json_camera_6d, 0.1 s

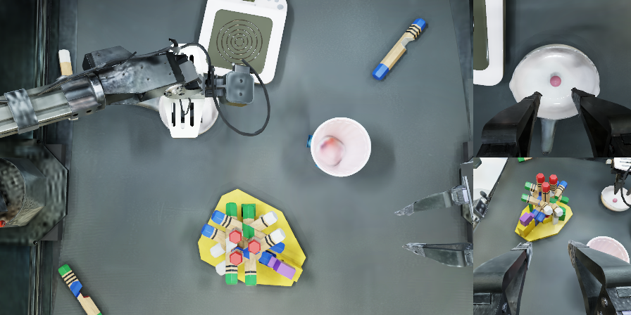R 226 95 588, -81 18 56, -17 -98 7, 37. L -86 -100 817, 8 6 100, 1 100 -6, 32. Camera 863, -6 -7 -100
{"right": {"position": [0.226, 0.095, 0.588], "rotation": [-0.566, 0.039, -0.823, -0.170, -0.983, 0.070], "gripper": 0.037}, "left": {"position": [-0.086, -0.100, 0.817], "rotation": [0.997, -0.013, -0.076, 0.008, 0.998, -0.061], "gripper": 0.032}}

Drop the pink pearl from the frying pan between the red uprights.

{"right": {"position": [0.226, 0.095, 0.588], "rotation": [-0.566, 0.039, -0.823, -0.169, -0.983, 0.070], "gripper": 0.038}, "left": {"position": [-0.089, -0.096, 0.841], "rotation": [0.998, 0.002, -0.059, -0.006, 0.997, -0.071], "gripper": 0.032}}
